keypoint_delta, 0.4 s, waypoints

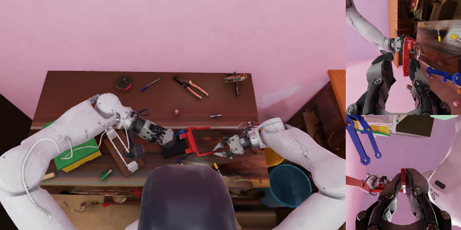R 180 922 291, -91 37 -20, 27 14 -95, 6. L 0 789 284, 86 35 -37, -39 92 -4, 24. Camera 1111, 1 90 45, 100 -1 0

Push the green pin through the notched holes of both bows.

R476467511520535492522540507 L447479459505506517512495531
